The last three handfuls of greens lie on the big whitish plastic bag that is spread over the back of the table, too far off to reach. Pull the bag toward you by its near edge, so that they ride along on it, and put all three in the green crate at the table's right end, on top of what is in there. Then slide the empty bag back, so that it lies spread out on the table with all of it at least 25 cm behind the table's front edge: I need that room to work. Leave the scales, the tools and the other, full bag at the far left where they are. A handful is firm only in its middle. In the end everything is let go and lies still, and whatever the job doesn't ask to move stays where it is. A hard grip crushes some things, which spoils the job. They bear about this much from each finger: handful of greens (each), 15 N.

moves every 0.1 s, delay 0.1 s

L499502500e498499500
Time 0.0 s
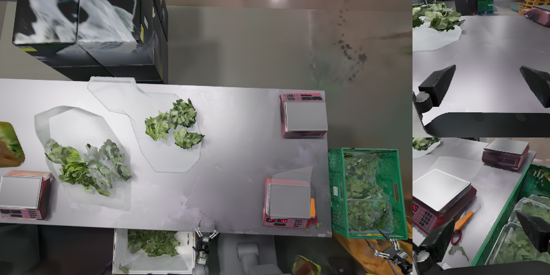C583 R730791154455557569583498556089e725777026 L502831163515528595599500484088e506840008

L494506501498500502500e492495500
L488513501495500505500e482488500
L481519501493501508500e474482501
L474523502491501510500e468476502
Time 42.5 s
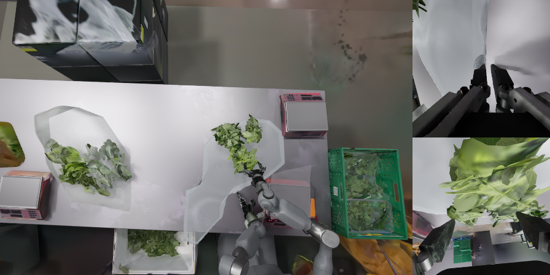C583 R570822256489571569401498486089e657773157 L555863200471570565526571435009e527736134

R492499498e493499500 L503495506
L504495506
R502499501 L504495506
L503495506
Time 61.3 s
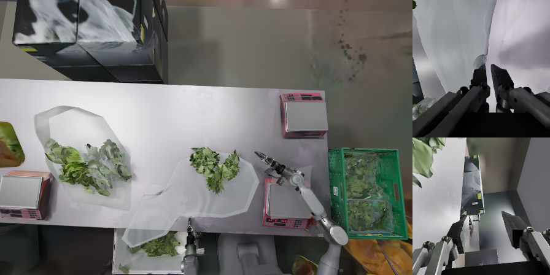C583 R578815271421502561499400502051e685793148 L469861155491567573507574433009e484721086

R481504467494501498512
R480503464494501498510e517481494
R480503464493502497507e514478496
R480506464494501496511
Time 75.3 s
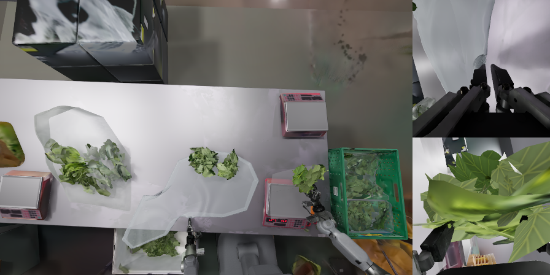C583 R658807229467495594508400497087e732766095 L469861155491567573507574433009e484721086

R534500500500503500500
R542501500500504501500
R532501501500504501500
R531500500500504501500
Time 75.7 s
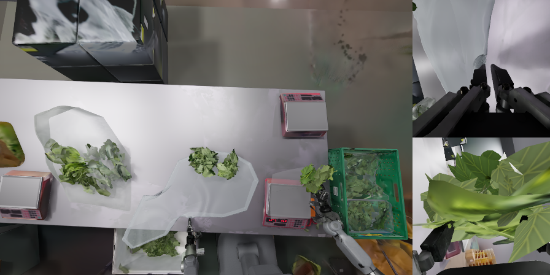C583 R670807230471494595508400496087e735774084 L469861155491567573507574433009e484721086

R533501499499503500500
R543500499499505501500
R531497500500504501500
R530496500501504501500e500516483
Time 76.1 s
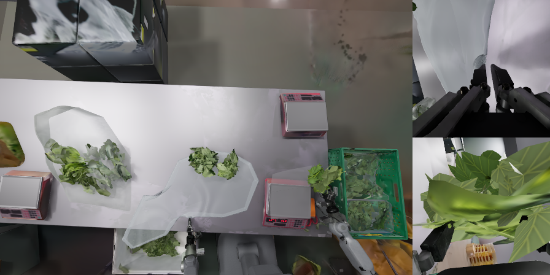C583 R682808229475496597507400497087e736785075 L469861155491567573507574433009e484721086

R533498498500503500500
R542502498499504501500
R532501499500504501500
R530500498500504500500
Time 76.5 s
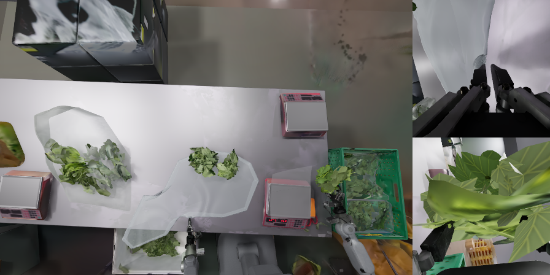C583 R695807229479495598507400497087e736791068 L469861155491567573507574433009e484721086

R533501497499503500500
R542502497499505501500
R531501498500504501500
R528501497500503500500
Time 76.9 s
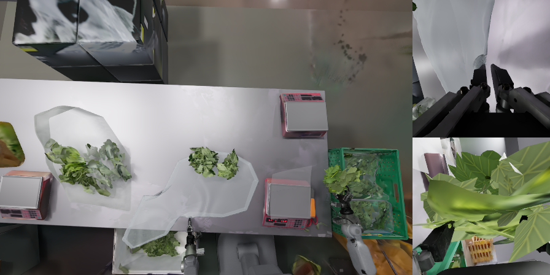C583 R707807228483496598507400497087e735796063 L469861155491567573507574433009e484721086

R533502496499503500500
R542502495499505500500
R530501496499504500500
R529501496500503501500e500499495
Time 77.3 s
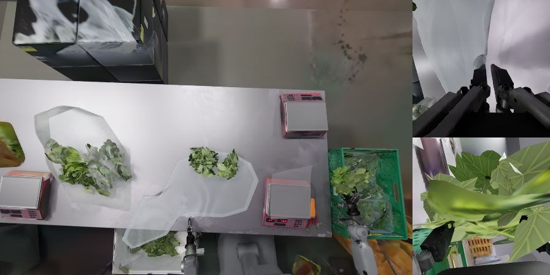C583 R719807226487497599507400498087e734798060 L469861155491567573507574433009e484721086

R532502496500503501500e500498495
R541504495499505500500
R529502496499503500500
R529501496499503500500
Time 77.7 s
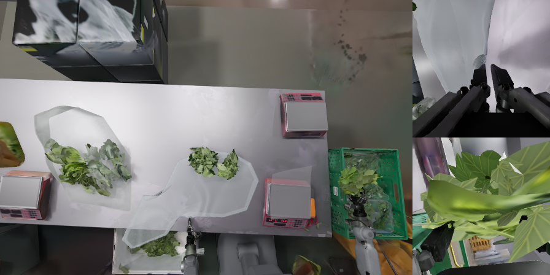C583 R731808225491497600507400497087e734798058 L469861155491567573507574433009e484721086

R533502495499504500500
R541503494499505500500
R529503495499503500500
R529502496499503500500
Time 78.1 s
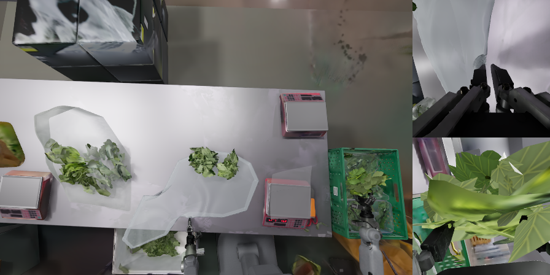C583 R744808223496498600507400498087e734799057 L469861155491567573507574433009e484721086

R533502495499504500500
R541502494500505500500
R529501496500503500500
R529501496499503501500
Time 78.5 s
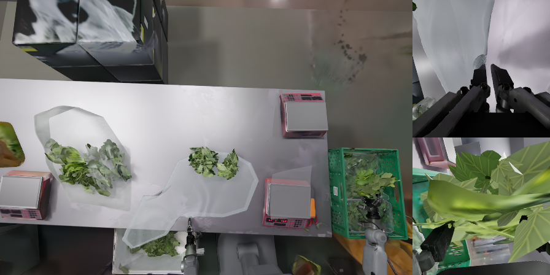C583 R756809221501498600506400498087e733799057 L469861155491567573507574433009e484721086

R529500496499503501500
R531499496500504500500
R525500497500503500500
R516499499
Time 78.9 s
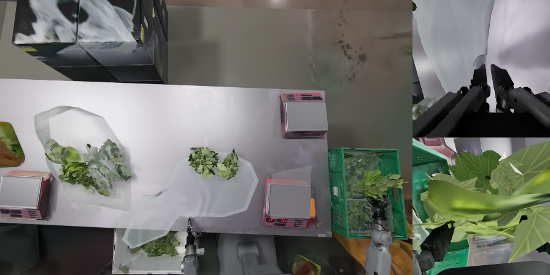C583 R767809220504499600506400499087e734799058 L469861155491567573507574433009e484721086

R513500499500501500500
R511500499
R511501499500502500500
R509500499
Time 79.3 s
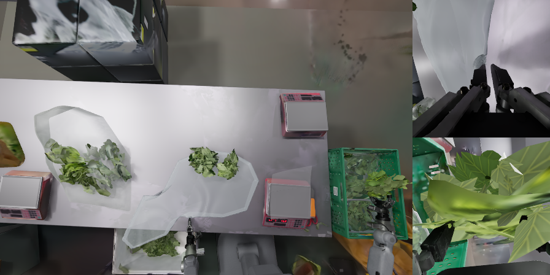C583 R771809219506499600506400499087e734798058 L469861155491567573507574433009e484721086

R506501500
R506501500
R505500500
R505500500
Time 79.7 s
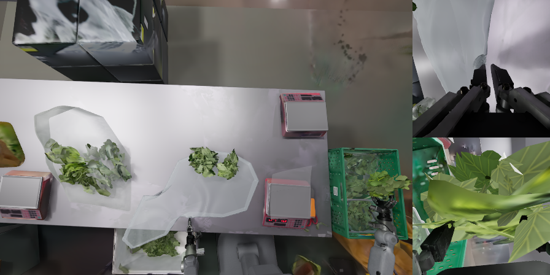C583 R774809219507499600506400499087e734798059 L469861155491567573507574433009e484721086

R505500500500501501500
R504501500
hold
hold
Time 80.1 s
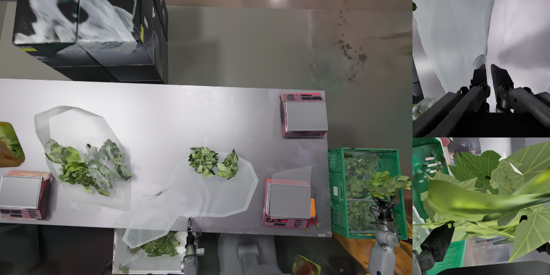C583 R775809219508499600506400498087e734798059 L469861155491567573507574433009e484721086

hold
hold
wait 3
R512502494497501500500
R525504487495502500500
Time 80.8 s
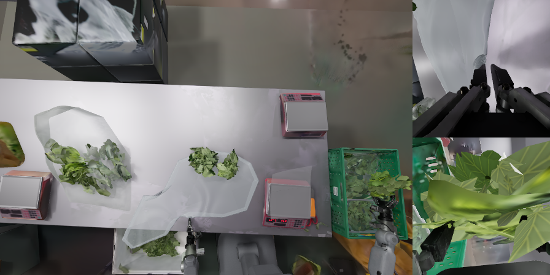C583 R776810218507501600507400500087e734798059 L469861155491567573507574433009e484721086

R535503482494503500500
R537504481494503500500
R537503481494503499500
R526502488496502499500
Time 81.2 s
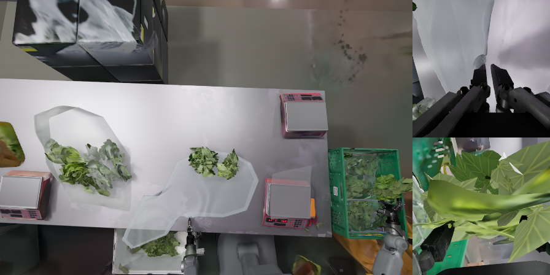C583 R789812211510510599507401509087e734797058 L469861155491567573507574433009e484721086

R525502488496502500500
R528505486493502500500
R537505482492504500500
R525502488495503500500
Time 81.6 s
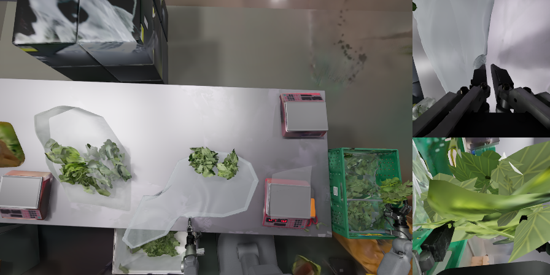C583 R800814206513519597507402518087e735795059 L469861155491567573507574433009e484721086

R520508490495502498500
R518516491493501496500
R520518490493501496500
R516516491494501497500
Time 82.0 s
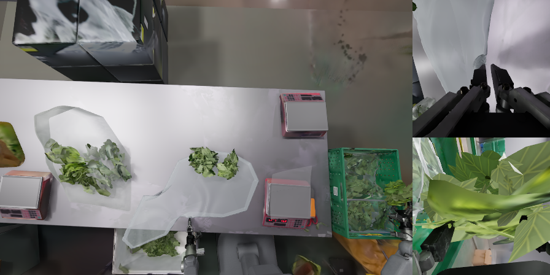C583 R807819202515525596503403525087e735793061 L469861155491567573507574433009e484721086

R512512494495501497500
R507511496496500497500
R504511498496500498500
R504511498497500498500
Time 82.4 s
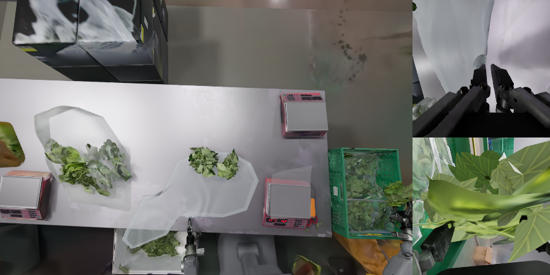C583 R810823201517530594500405530087e736791063 L469861155491567573507574433009e484721086

R503509498497500498500
R502508498497500499500
R502507498e501493501
R502506498498500499500e501492501
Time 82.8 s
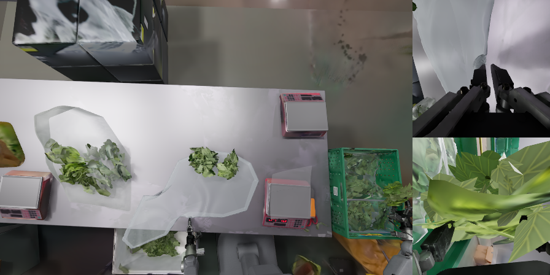C583 R811825200517532593499406533087e736790064 L469861155491567573507574433009e484721086

R503507498497500498500
R502504499
R502502500
R501502499
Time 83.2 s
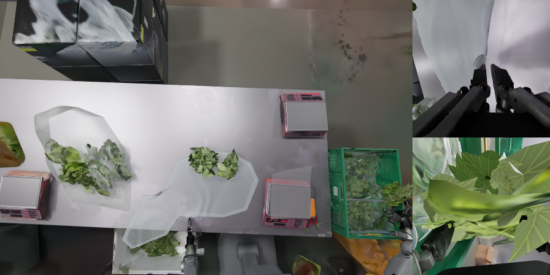C583 R812827200517534592497406535087e736788064 L469861155491567573507574433009e484721086

hold
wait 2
R500502499499500499500
R500504499497500498500
R500506500497501498500
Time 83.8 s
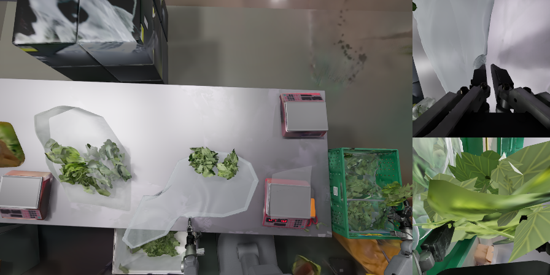C583 R812828199518536592496407537087e736788064 L469861155491567573507574433009e484721086

R500504500
R499504500498500498500
R500506499497500498500
R500506500497500498500
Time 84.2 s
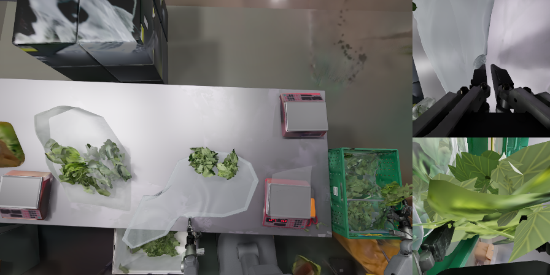C583 R812830199520538590494408540087e736788064 L469861155491567573507574433009e484721086

R500504500498500498500
R499504501497499498500
R499504501497499498500
R500504501497500498500
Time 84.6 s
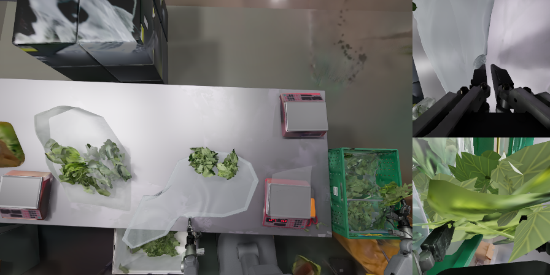C583 R812832199520541589491410543087e736788064 L469861155491567573507574433009e484721086

R501504500
R499504501498500499500
R499505501
R499506501499500499500
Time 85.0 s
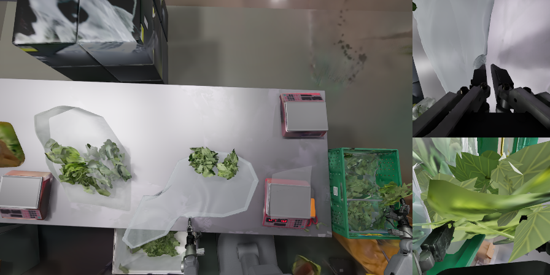C583 R813833199521542588490411545087e736787065 L469861155491567573507574433009e484721086

R499504501
R499505500
R499506500
R499508500e501494503
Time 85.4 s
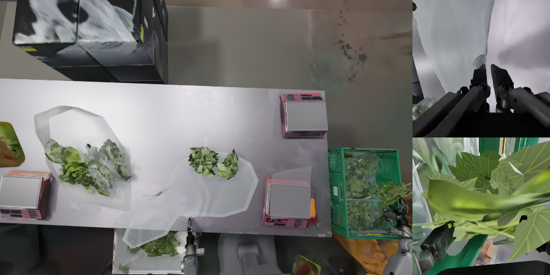C583 R813834199522542588490411544087e736787065 L469861155491567573507574433009e484721086

R500500500500500500500
R500500500500500500500
hold
hold
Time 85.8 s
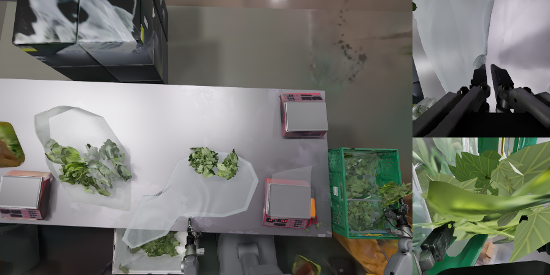C583 R813834199522541589491411544087e736786065 L469861155491567573507574433009e484721086

hold
hold
R498498504494500496500
R495496508489500492500
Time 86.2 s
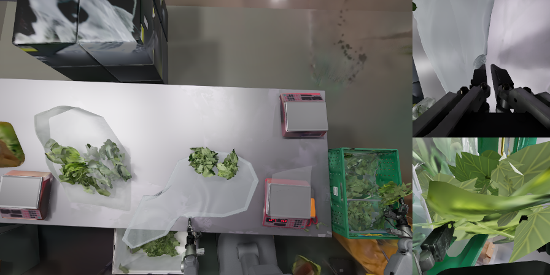C583 R813834199524543587489412546086e736786066 L469861155491567573507574433009e484721086

R488493514485499490500
R485493516484499489504
R484494518483499489500
R484495518483498489500
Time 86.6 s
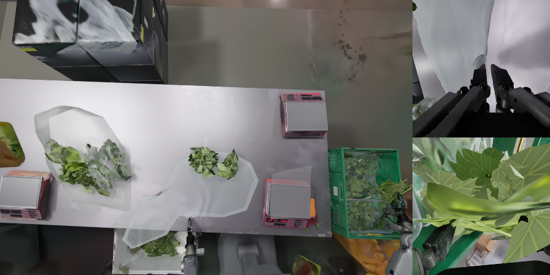C583 R811832204532557576477427564084e737783070 L469861155491567573507574433009e484721086

R484497518483498488500
R484499518483499488500
R484501518482499489500
R485502518482499489500
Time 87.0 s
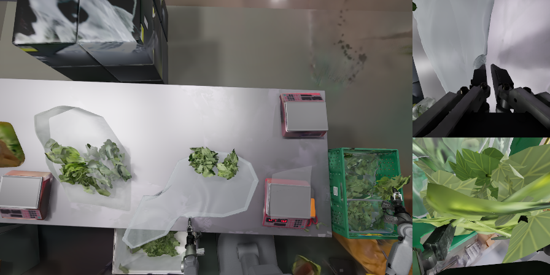C583 R806830210542567561466450580084e736778081 L469861155491567573507574433009e484721086

R486504517482499488500
R487506516482499488500
R488508515482499488514
R490509514482499488505
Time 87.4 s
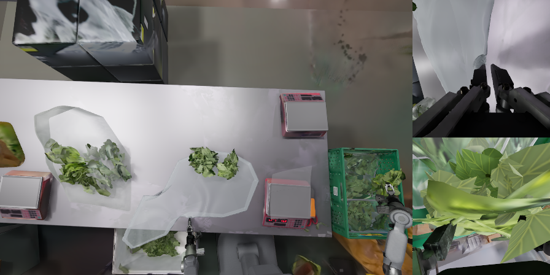C583 R801831216554572544459476588084e733772095 L469861155491567573507574433009e484721086

R494505508489499493500
R501500501496500497500
R506491495
R504483496
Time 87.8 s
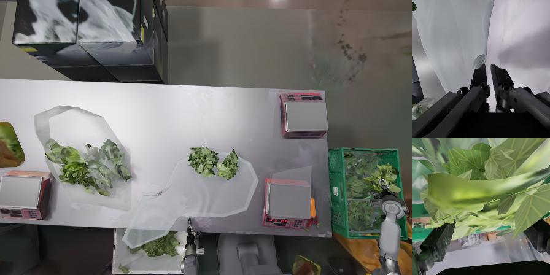C583 R799831218558572538457487589087e730769103 L469861155491567573507574433009e484721086

R495469497
R487459498
R473453500
R465453499
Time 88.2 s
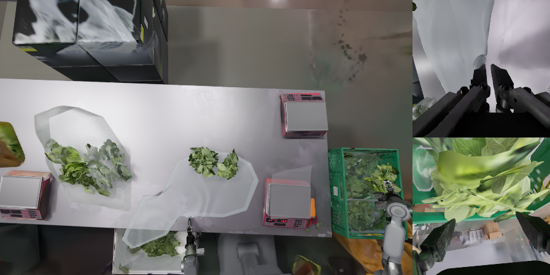C583 R795817217559572537458488590087e730767101 L469861155491567573507574433009e484721086

R476471501
R491488502
R501500498
R501501498
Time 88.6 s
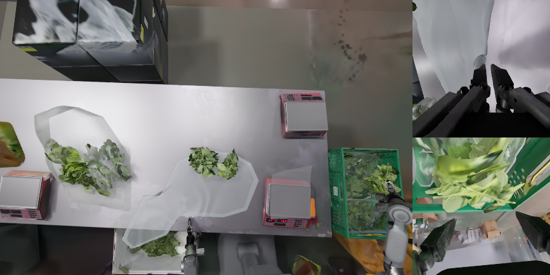C583 R788810217558572538457487590087e730766100 L469861155491567573507574433009e484721086

R501501498
R501501498
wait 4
L499500495499504500491
L498500490499508500491
L494499483499511500491
